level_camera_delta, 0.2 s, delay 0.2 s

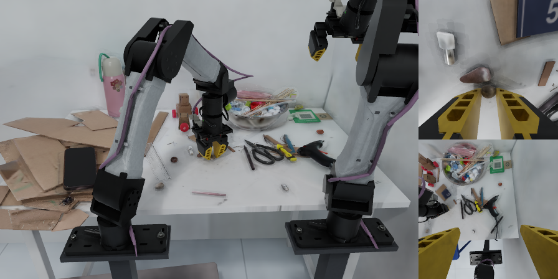R 310 189 762, -2 88 47, 100 1 2, 94. L 9 494 804, 0 100 0, 90 0 44, 22. Camera 509, 0 48 88, 100 0 0

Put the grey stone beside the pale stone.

R500500500 L459440445500505500490
